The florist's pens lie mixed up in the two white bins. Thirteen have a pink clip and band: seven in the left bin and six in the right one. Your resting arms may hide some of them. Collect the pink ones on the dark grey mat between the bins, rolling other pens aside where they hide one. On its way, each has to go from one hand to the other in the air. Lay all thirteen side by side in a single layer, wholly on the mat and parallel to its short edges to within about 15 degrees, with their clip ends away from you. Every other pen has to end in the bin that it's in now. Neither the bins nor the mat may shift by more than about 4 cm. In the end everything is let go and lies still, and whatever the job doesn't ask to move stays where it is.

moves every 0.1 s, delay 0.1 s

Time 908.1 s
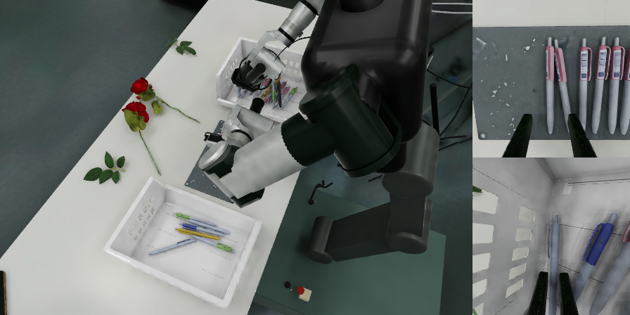C557 R504747499468586540590541484016e564647494 L497745404480598508538500593045e497657343

R500501500500500500492
R500501500500500500491
R500500499500500500495
hold
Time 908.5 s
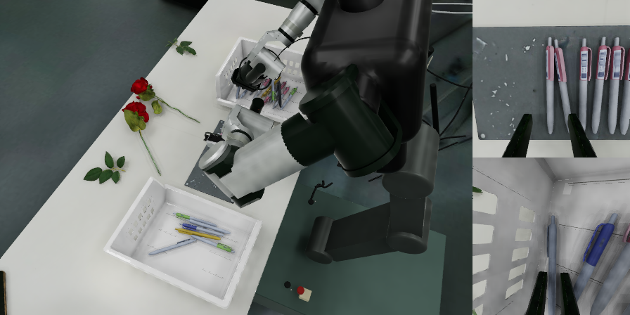C557 R504747499468586540590541484014e564647494 L497745404480598508538500593045e497657343

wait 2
R500494499
R500488500
R500488502
R499493502
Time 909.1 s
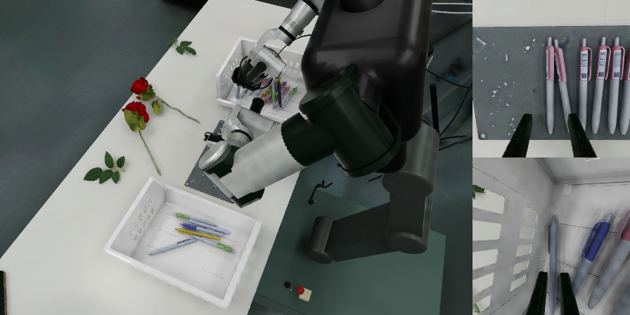C557 R504744498468586540590541484014e565646495 L497745404480598508538500593045e497657343

R499497501
R499499501
R499499501
R499499501
R499499501
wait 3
R501500502500502499500e500501499
R504499506499506496500e501503498
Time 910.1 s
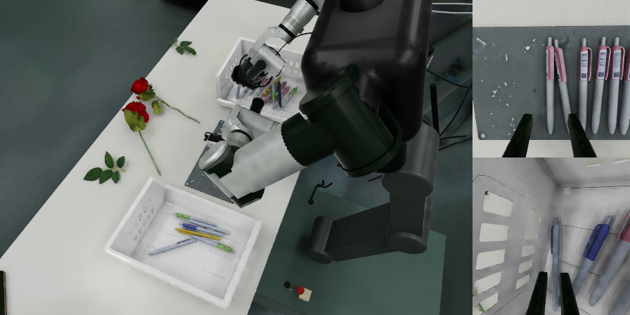C557 R504743499469586540590540483014e565645495 L497745404480598508538500593045e497657343

R511500508497511491500e502505496
R517501506493515488500e503507495
R521502500489517487500e505508495
R523501493485516487500e505509495
